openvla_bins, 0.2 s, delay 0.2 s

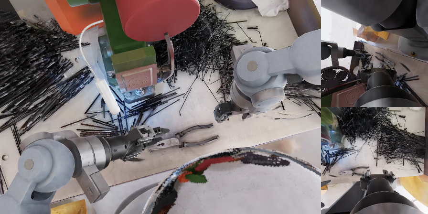R 184 32 915, 1 33 94, 99 -16 5, 60. L 4 67 841, 72 -14 68, -49 60 64, 34. Camera 943, 0 -27 -96

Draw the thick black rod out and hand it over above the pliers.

129 128 128 127 130 130 148 131 127 127 130 129 129 86
